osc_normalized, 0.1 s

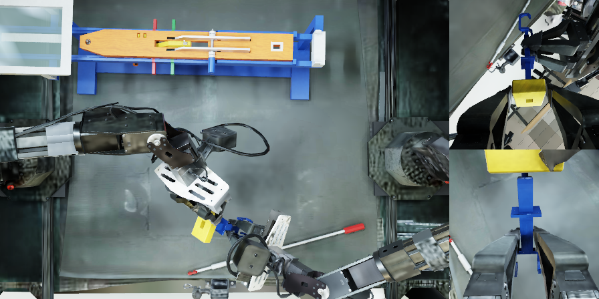R -138 -26 160, 33 71 -62, 92 -39 4, 13. L -101 18 222, -65 -33 -69, -31 -71 63, 37. Camera 10 -13 839, 2 0 -100, 0 -100 0

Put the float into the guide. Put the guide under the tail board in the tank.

[0.003, 0.006, -0.003, 0.001, -0.008, 0.006, 1.00, -0.001, -0.007, -0.011, -0.004, -0.006, 0.010, 1.00]
